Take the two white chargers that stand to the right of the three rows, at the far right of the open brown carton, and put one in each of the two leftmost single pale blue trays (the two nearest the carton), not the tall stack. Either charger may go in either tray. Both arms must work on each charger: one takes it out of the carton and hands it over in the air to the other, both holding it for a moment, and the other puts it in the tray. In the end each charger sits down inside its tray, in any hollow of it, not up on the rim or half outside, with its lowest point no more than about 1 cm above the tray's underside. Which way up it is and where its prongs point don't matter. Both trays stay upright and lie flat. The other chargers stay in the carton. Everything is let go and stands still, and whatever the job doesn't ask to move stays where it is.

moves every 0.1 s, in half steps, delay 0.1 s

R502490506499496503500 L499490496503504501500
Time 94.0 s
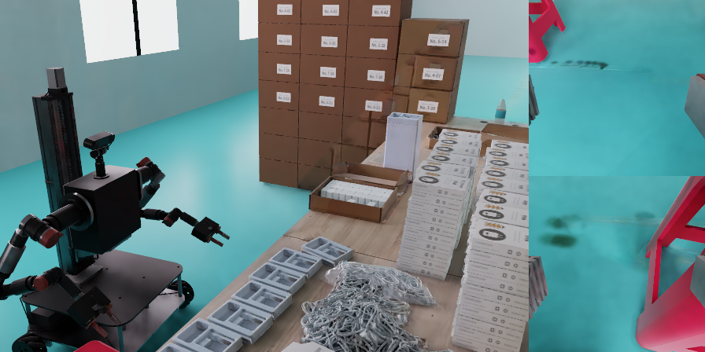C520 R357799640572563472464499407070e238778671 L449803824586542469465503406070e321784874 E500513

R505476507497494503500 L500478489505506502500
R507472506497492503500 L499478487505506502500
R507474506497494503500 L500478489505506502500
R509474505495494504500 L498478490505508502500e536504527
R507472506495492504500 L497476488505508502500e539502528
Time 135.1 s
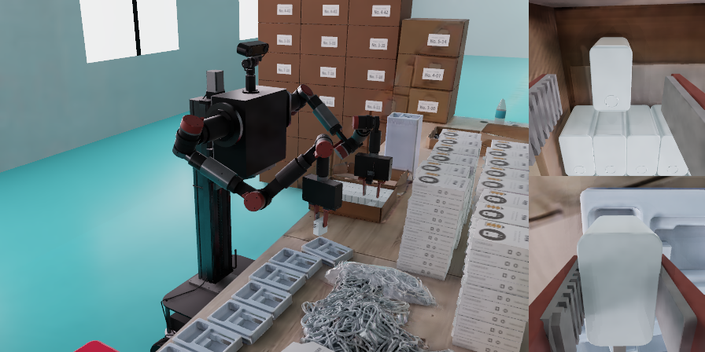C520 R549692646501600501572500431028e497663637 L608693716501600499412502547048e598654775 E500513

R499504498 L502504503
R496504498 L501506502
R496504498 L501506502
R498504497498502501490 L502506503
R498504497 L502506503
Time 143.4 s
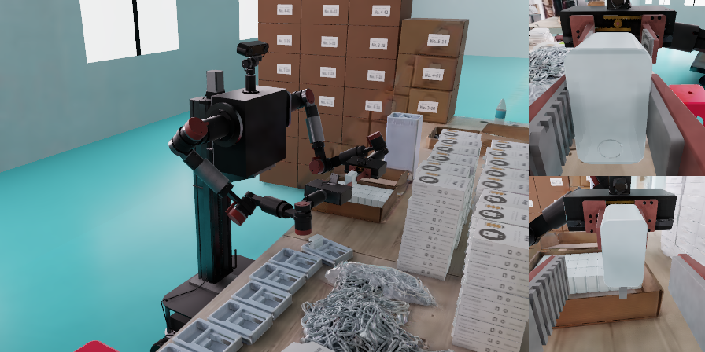C520 R572662672556504583583501444049e487676661 L581663683445505417417499555028e569683783 E500513

L497498499
hold
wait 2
R506504508
R512506514
R513506516
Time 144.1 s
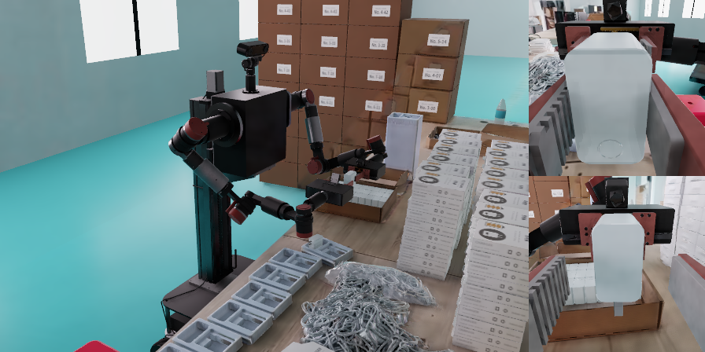C520 R573661673556500583583501444049e487676662 L580663683445502417417498555028e567684782 E500513

R511504517
R512502518
R512500518
R511500517
R511500517
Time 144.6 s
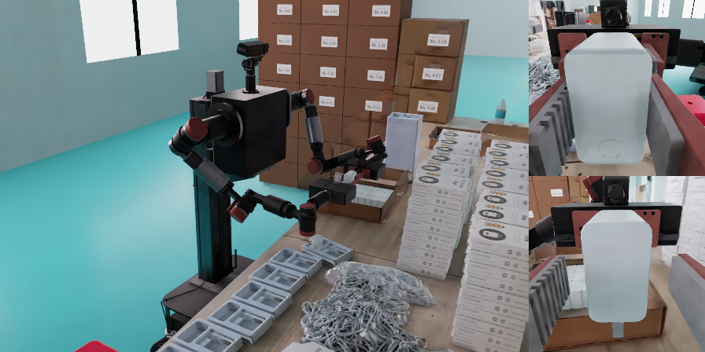C520 R577662678556500583583501444049e487676665 L580663683445502417417498555028e567684782 E500513

R508500512
R503500505
R501500502500500500460
R501498502500500500460
R500500500500500500462
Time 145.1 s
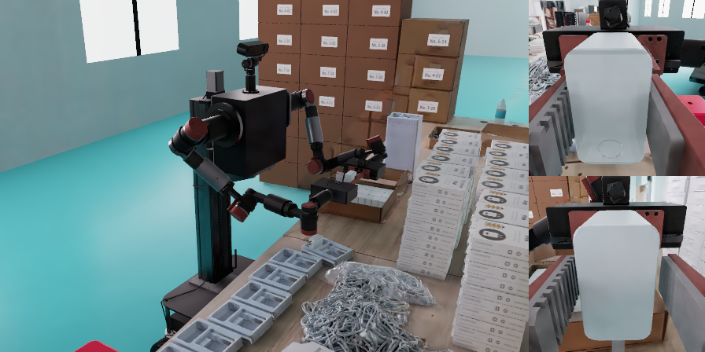C520 R578662680556500583583501444033e487675666 L581663683445502417417498555028e567684782 E500513

R500500500500500500474
R500498500500500500474
R500498500500500500474
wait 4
L499498498500500500521
L500498500500500500521
L500500500500500500516
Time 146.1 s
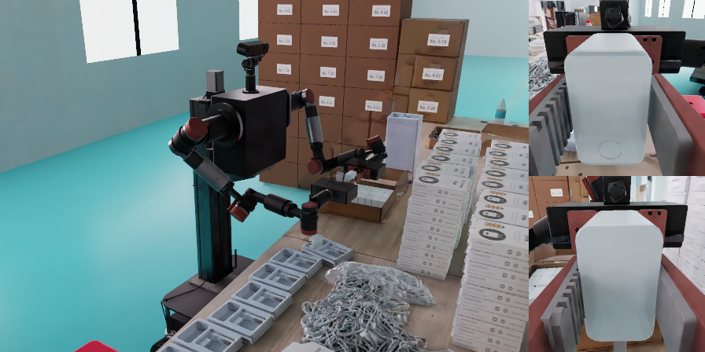C520 R578662680556500583583501444028e487675666 L581663683445502417417498555037e567684782 E500513

hold
hold
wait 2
R494492492 L506492508
R489486483 L511486517
R489484483 L512484518
